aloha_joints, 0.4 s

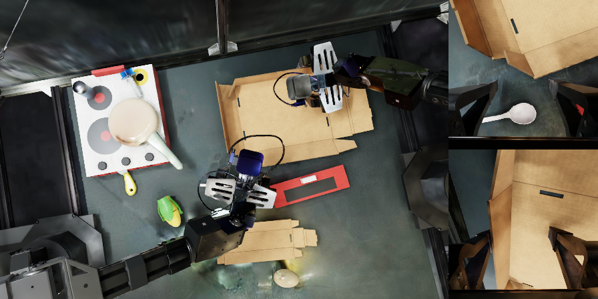R joints -48 13 30 5 24 -60, 315 -184 24, 25 29 -92, -96 -7 -28, 62. L joints 4 25 13 41 45 -93, 122 6 30, 47 -21 -86, -37 -93 2, 63. Camera 131 54 767, 7 -2 -100, -19 -98 0
[0.068, 0.439, 0.221, 0.716, 0.777, -1.626, 0.98, -0.842, 0.233, 0.526, 0.095, 0.412, -1.047, 0.97]

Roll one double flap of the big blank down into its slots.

[0.039, 0.444, 0.284, 0.839, 0.746, -1.692, 1.00, -0.847, 0.265, 0.553, 0.092, 0.428, -1.057, 0.99]
